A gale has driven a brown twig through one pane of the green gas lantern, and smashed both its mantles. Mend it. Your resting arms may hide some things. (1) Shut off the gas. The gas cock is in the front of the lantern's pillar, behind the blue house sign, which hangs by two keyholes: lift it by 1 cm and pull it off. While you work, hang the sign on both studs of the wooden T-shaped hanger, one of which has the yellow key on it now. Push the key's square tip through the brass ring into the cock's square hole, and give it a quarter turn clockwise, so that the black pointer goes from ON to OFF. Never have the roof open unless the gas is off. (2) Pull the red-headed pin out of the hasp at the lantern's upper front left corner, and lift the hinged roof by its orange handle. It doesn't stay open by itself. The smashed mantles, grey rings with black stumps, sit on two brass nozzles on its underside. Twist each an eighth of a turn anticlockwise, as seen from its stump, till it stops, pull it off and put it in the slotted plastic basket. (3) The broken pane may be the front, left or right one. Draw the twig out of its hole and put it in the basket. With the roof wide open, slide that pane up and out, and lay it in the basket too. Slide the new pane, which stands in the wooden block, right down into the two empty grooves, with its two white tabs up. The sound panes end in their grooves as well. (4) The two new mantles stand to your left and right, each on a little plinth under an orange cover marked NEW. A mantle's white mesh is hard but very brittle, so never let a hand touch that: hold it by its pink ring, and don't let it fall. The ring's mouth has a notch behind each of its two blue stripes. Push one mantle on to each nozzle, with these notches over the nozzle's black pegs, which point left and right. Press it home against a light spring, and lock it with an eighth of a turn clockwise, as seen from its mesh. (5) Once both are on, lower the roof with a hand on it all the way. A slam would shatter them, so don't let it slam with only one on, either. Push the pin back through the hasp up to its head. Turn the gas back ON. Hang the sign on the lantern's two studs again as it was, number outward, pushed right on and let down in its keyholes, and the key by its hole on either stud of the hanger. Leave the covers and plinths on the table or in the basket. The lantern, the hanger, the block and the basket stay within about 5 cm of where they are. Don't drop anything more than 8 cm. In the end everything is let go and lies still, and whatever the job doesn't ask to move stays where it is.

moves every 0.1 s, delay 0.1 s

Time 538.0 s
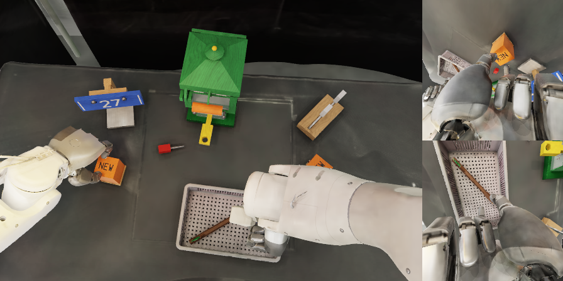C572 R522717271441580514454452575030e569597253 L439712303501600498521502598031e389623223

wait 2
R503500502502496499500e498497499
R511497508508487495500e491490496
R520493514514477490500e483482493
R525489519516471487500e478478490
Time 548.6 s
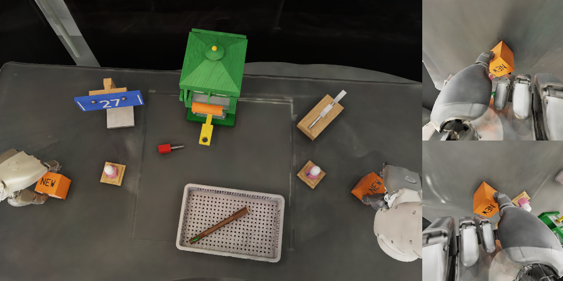C572 R600723288499600500431500428046e585598248 L405723295501600498523502597046e384625212

R500500500500500500525 L500501500500500500524
R500500500500500500516 L500501500500500500516
hold
hold
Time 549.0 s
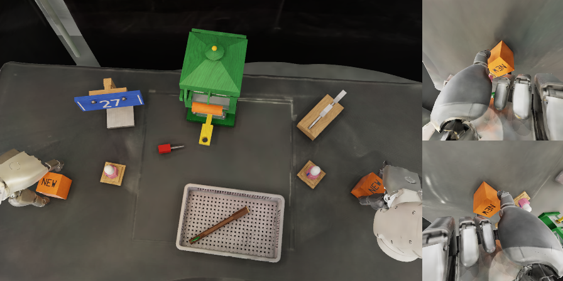C572 R600723288499600500431500428065e585598248 L406723295501600497523502597065e384625212

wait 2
R500494500 L500494500
R500488500 L500488500
R500485500e503487491 L499485501
R500485500e503487491 L499485500
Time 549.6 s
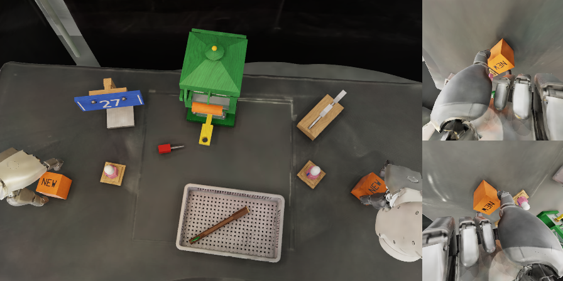C572 R600720288499600500431500428065e585595247 L406720295501600498523502597065e383624211

R500486500 L499486500
R500486501 L499486500
R500486501 L500485500
R500489500 L500489500
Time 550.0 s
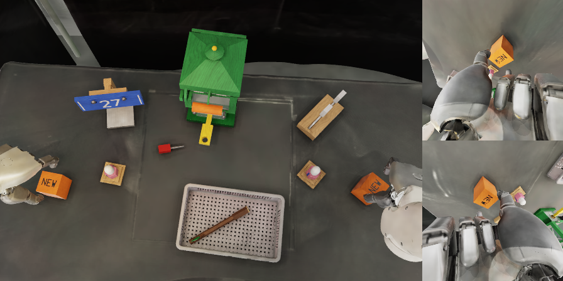C572 R600714288499600500430499428065e585591244 L406714295501600497523502597065e383623208

R500495500 L499496500
hold
hold
hold
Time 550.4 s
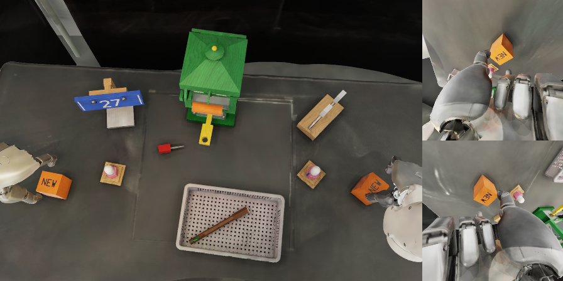C572 R600712288499600500430500428065e585589243 L406713295501600498523502597065e382623207

hold
L503499504501501500500e500500502
L513496513505505499500e502502508
L528494525509509498500e505505516
L545492534513512496500e508509524
L562491538516515493500e511514529
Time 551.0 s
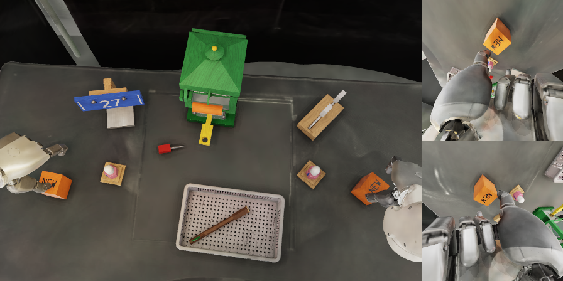C572 R600712288499600500431500428065e585589243 L414710303504600508532491594065e384625211

L577489538517516490500e514522532
L589487533518516485500e517530531
L595485525519515481500e520536528
L594482517518512477500e523542522
